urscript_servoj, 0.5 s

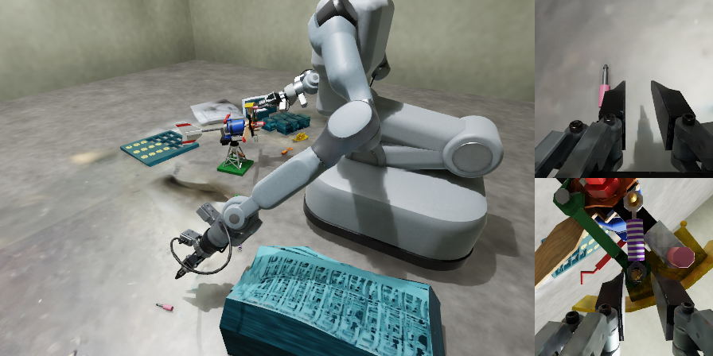R joints -72 41 -6 122 -102 -1 -20, 426 -64 332, 78 50 -37, -17 74 65, 22. L joints 104 -48 -52 -68 -28 8 9, 209 731 81, 53 37 -76, 16 -93 -34, 20. Camera -277 1069 770, 41 -73 -54, -87 -49 1
servoj([-1.2520, 0.7139, -0.1062, 2.1350, -1.7806, -0.0123, -0.3422]) # right
rq_move(200) # right
servoj([1.8105, -0.8449, -0.9078, -1.1865, -0.4902, 0.1455, 0.1615]) # left
rq_move(205) # left

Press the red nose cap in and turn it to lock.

servoj([1.7177, -0.7504, -0.8903, -0.9261, -0.5610, 0.1256, 0.4042]) # left
rq_move(203) # left
